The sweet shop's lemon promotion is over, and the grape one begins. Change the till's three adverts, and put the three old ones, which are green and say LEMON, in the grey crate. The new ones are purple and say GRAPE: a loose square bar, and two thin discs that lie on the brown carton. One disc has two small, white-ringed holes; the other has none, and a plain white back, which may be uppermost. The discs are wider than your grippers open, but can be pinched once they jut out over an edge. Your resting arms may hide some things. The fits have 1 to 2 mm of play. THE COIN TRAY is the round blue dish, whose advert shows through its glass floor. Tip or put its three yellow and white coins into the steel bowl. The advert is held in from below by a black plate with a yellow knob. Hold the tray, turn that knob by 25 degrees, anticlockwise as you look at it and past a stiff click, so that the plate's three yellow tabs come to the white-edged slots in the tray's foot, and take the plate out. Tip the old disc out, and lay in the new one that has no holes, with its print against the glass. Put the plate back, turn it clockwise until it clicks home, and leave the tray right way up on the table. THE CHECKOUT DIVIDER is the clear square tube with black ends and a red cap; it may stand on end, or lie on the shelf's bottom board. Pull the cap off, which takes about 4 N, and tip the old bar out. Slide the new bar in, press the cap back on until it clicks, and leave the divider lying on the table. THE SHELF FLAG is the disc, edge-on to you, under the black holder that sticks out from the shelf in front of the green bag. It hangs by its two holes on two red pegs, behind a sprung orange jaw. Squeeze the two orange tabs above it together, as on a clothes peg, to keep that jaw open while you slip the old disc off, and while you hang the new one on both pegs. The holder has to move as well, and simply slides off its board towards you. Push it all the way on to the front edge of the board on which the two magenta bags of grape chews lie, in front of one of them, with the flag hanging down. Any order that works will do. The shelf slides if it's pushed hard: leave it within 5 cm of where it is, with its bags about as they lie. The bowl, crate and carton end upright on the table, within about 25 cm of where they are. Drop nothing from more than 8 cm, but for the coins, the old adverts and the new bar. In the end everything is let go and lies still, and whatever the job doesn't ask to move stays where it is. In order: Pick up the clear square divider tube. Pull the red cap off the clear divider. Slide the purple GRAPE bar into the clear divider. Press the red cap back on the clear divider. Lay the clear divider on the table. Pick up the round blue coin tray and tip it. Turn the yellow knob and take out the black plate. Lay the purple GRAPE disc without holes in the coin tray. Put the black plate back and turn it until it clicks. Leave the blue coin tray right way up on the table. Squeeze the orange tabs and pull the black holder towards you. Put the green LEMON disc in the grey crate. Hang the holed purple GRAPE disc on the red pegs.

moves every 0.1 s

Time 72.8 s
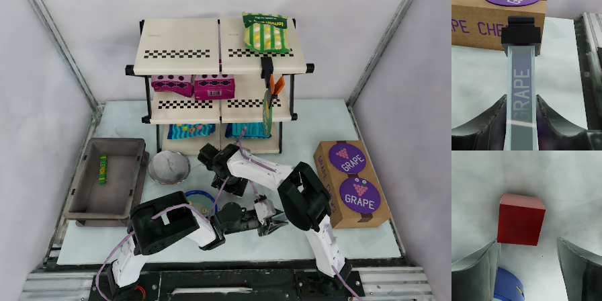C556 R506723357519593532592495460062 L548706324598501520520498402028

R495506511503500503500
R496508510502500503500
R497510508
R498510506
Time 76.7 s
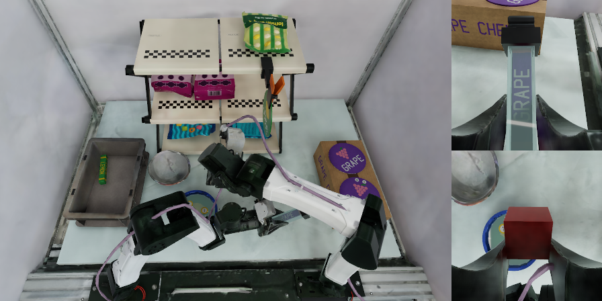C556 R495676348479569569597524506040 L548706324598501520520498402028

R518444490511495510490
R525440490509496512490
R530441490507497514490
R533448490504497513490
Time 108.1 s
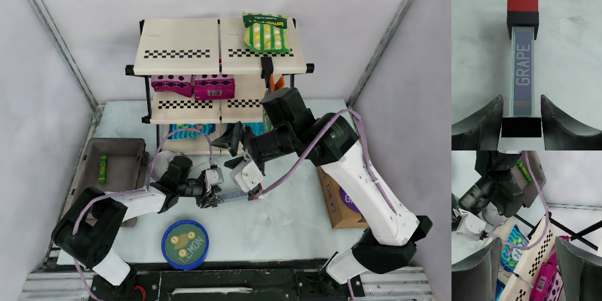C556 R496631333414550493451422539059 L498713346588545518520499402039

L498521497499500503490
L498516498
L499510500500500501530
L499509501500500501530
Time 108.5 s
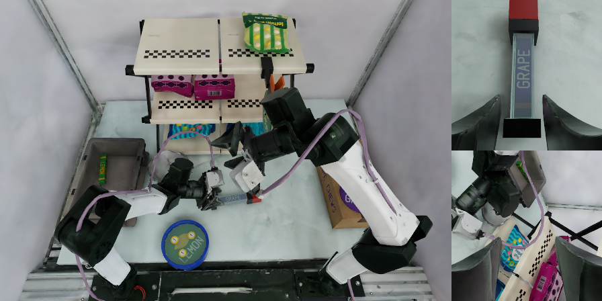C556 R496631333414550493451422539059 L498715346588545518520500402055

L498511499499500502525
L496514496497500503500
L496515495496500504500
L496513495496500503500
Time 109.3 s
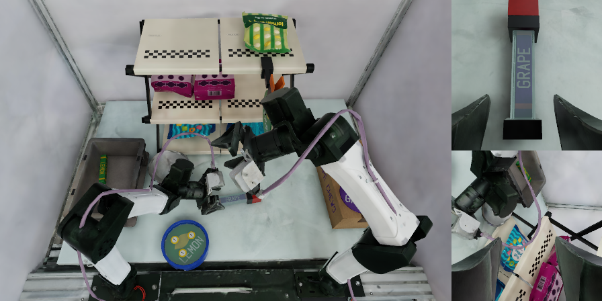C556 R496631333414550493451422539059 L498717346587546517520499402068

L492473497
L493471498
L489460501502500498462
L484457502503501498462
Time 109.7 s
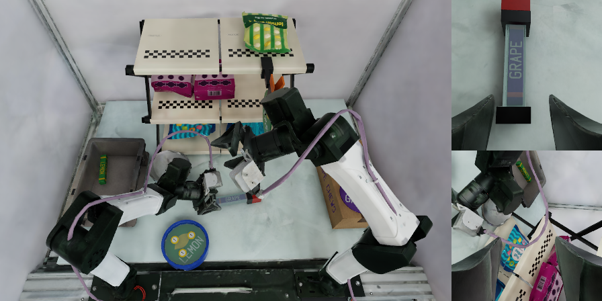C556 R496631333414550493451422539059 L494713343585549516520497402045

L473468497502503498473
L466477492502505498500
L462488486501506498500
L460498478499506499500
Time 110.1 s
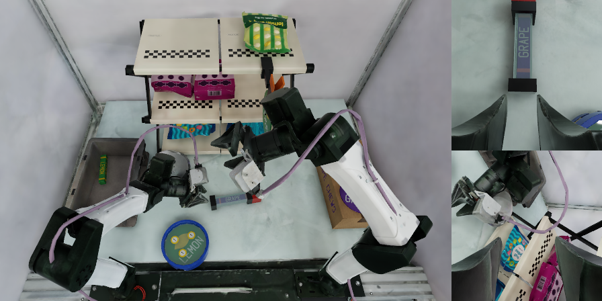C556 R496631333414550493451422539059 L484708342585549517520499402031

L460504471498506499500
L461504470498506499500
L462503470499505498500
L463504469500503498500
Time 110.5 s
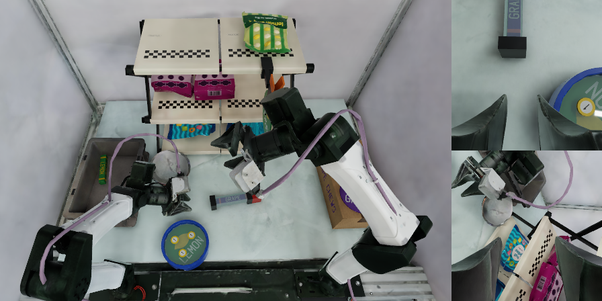C556 R496631333414550493451422539059 L470710336584551517520499402031

L466505468500502498500
L478502473500503497500
L484500477500503496500
L487500479500502496500
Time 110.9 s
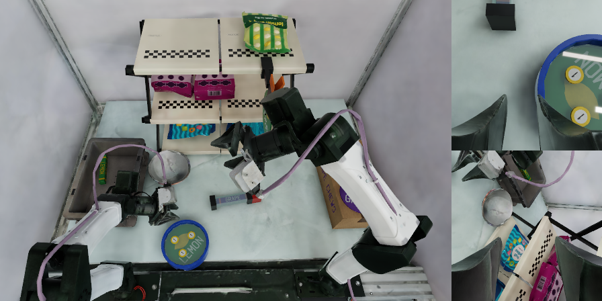C556 R496631333414550493451422539059 L461713330584552518521500402031

L487500480500501496500
L489498482500500496500
L493497485500501495500
L495497486499500495500
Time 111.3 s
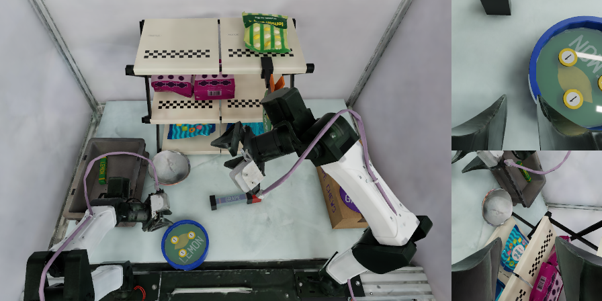C556 R496631333414550493451422539059 L457714326583552520522501403031

L496496487499500495500
L497496488499500495500
L497495489500500495500
L498496489499500495500
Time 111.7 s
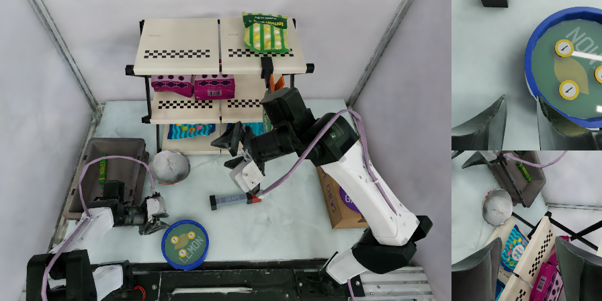C556 R496631333414550493451422539059 L454715324583552521523502403031

L500495490499500495500
L503494492499500495500
L504493494499501495500
L504493494498500495500
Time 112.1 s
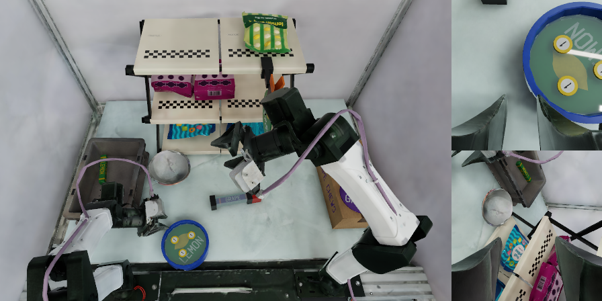C556 R496631333414550493451422539059 L454715323583552521523503403031

L504493495498500495500
L504493495497500494500
L504494495497500495500
L504495496498500496500
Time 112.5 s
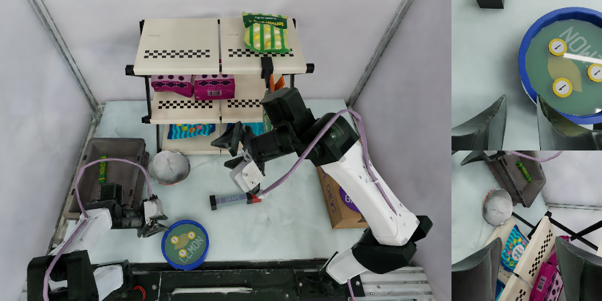C556 R496631333414550493451422539059 L454714322585549520523500403031

L502497499
L501498502
L500499502
L499500503
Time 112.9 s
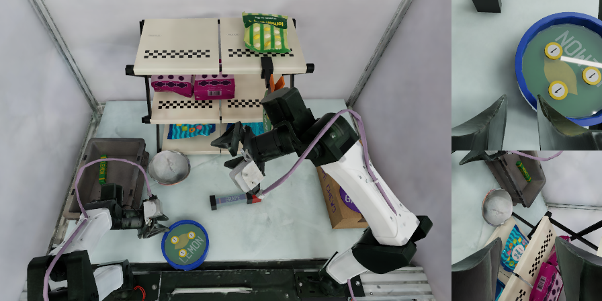C556 R496631333414550493451422539059 L455714321586548519523499403031

L499500503
L499500503
L499500502
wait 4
L510499505
L519499507
L521499507
L519505506499497502500
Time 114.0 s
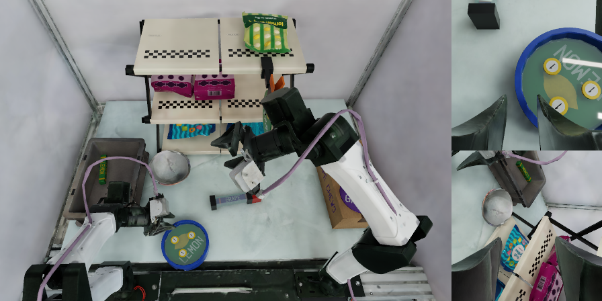C556 R496631333414550493451422539059 L461712323587546518519502402031

L513509508498495503500
L511511509498495503500
L507512508499496503500
L502514508499495503500
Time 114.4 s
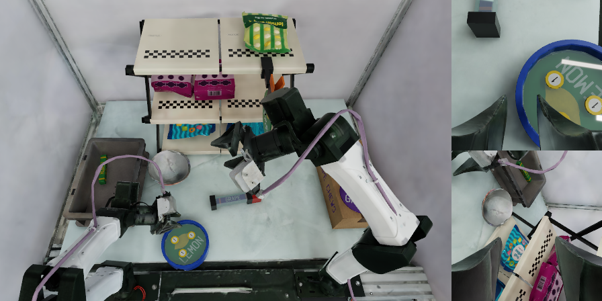C556 R496631333414550493451422539059 L465713324587546518520501402031

L500516505499496503500
L500517504500497503500
L500516503500498503500
L501516503500498503500
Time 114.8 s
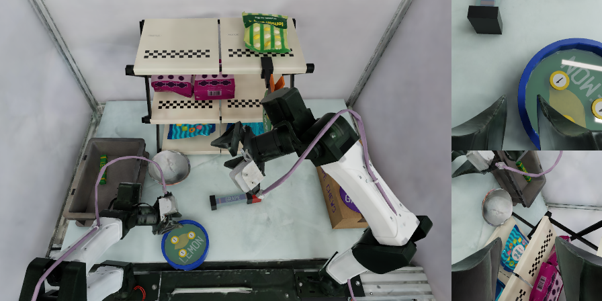C556 R496631333414550493451422539059 L465716325586547520522500403031

L500513503500498503500
L499511502501498503500
L498508502501498503500
L498508501501498503500
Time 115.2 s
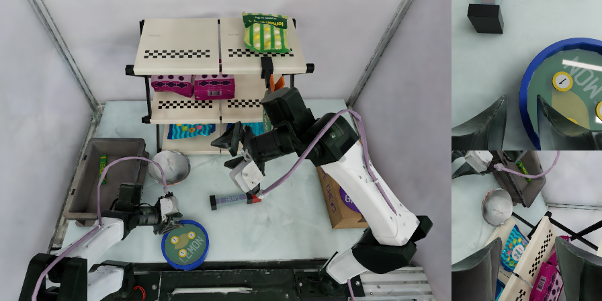C556 R496631333414550493451422539059 L466717326586547520523500403031

L498508500500499503500
L498508500500499503470
L498507500500499502470
L498505500500499502481
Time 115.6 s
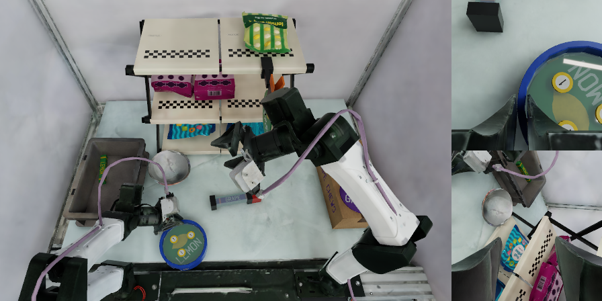C556 R496631333414550493451422539059 L466717325586547521523500403010

L498505500500499502491
L498505500500499502491
L498504500500499502492
L498505500
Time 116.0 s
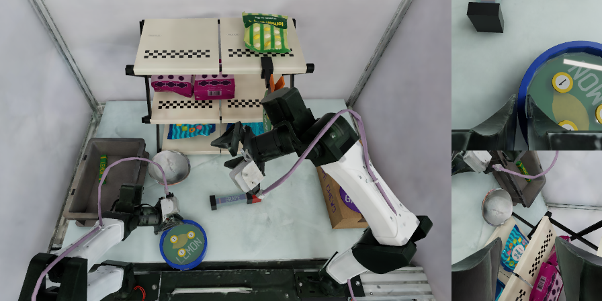C556 R496631333414550493451422539059 L466717326586547521523501403010

L498504500
L498505500
L497505500
L497505500
L497505500
L498504499
L498505499
L497504500
L497504500
L497504500
L498504499
L498504499
L498492508
L498479517
L498467525
L499467525
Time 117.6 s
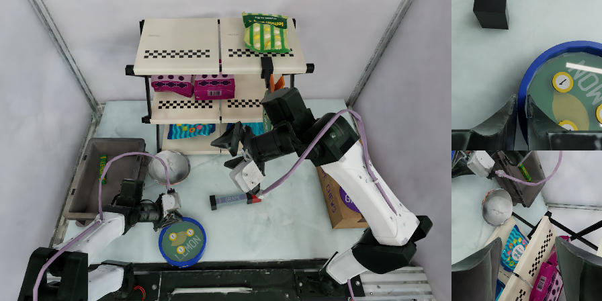C556 R496631333414550493451422539059 L464716329583552521524500403010

L500459528505500502492
L501455528505500503492
L502452530505500505492
L502448534508499507492
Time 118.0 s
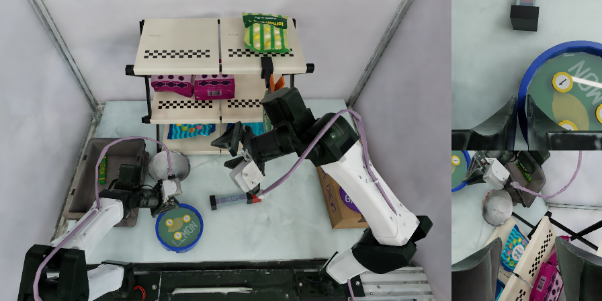C556 R496631333414550493451422539059 L462708338577559526528506404010

L501450533509499510492
L501456527507499509492
L498455529509498511492
L495454531510498512492
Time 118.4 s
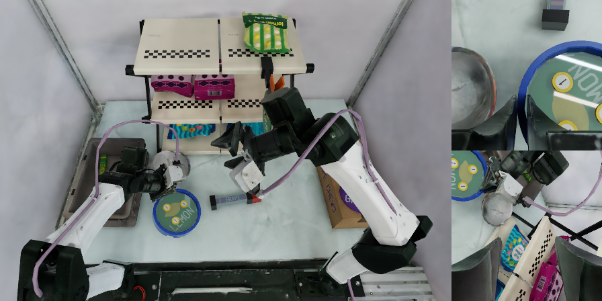C556 R496631333414550493451422539059 L460701346568567531528515405010

L496457526510499510492
L495455530511499511492
L493456532512498513492
L495461527511499511492
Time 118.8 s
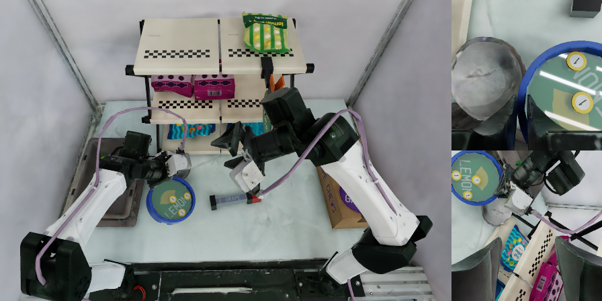C556 R496631333414550493451422539059 L456693354553576537528526408010

L494459532513499512492
L491458535514499514492
L494461531512500511492
L493460537515500512492
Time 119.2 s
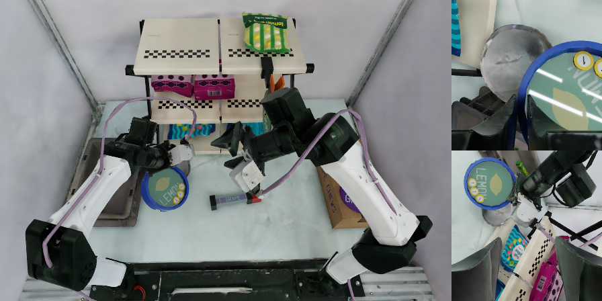C556 R496631333414550493451422539059 L452688363538582543524536410010

L491461539515500514492
L494464532513501511492
L492464538515500513492
L488464540517500515492
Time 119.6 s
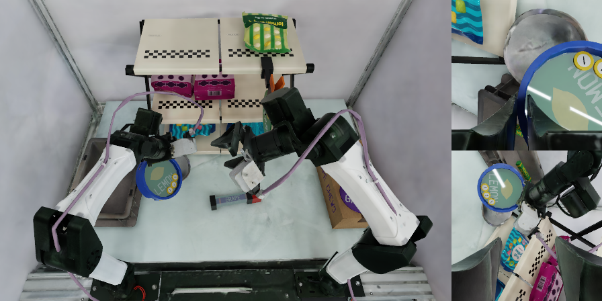C556 R496631333414550493451422539059 L449686370526584547520543412010

L485465546518499518492
L482465551520499521492
L483465548520498522492
L486463545521498523492
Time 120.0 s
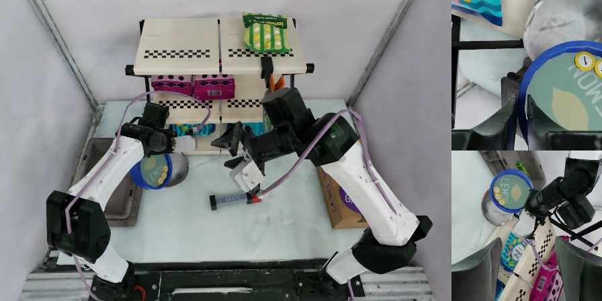C556 R496631333414550493451422539059 L443687380504585552508552415010

L499460534522500523492
L509458524522501524492
L517459516522501524492
L520462510521501525492
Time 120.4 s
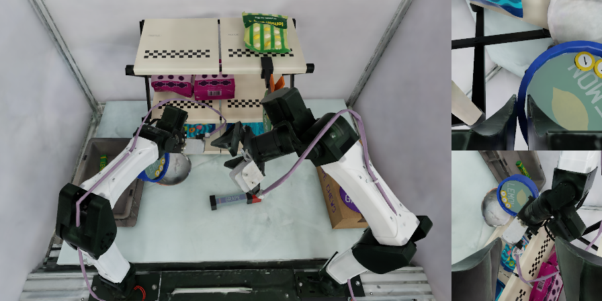C556 R496631333414550493451422539059 L447683383487577562491561421010

L517469508520499525492
L514475505518498526492
L512478504518497527492
L512478503518497527492
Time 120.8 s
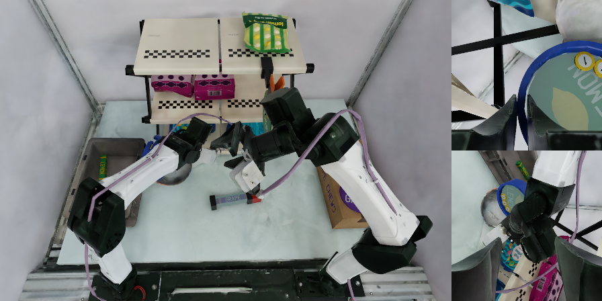C556 R496631333414550493451422539059 L455684383471566569472563428010

L513478502519497528492
L513477501519497528492
L512477501519497527492
L509477501518497524492
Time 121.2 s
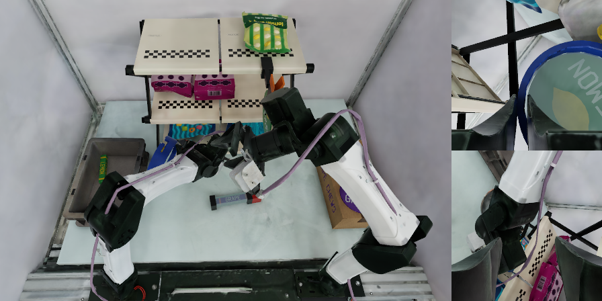C556 R496631333414550493451422539059 L462687382459551576454560434010

L506476501516496521492
L501474502514496514492
L501474502513496512492
L500476501511496511492
